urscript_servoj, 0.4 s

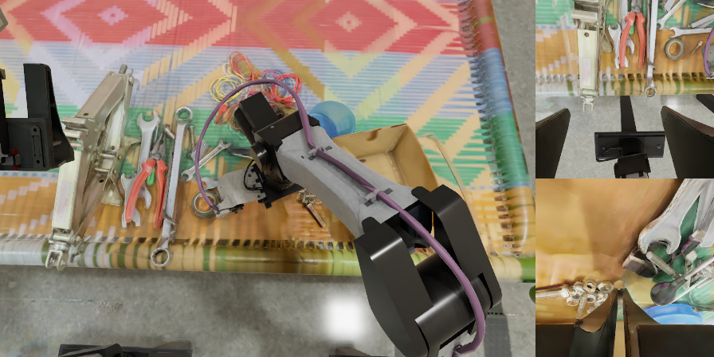R joints 33 118 83 -51 1 -83, 347 -50 21, 6 2 -100, 90 43 6, 5. L joints 12 85 110 -87 6 9, 273 276 314, 48 -1 -88, 2 -100 2, 87. Camera 107 -6 703, 34 1 -94, 3 -100 0
servoj([0.5799, 2.0616, 1.4459, -0.8933, 0.0157, -1.4415]) # right
rq_move(240) # right
servoj([0.2132, 1.4768, 1.9149, -1.5153, 0.1101, 0.1579]) # left
rq_move(0) # left

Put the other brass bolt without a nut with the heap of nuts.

servoj([0.5627, 2.0954, 1.4823, -0.8881, 0.0169, -1.4293]) # right
rq_move(255) # right
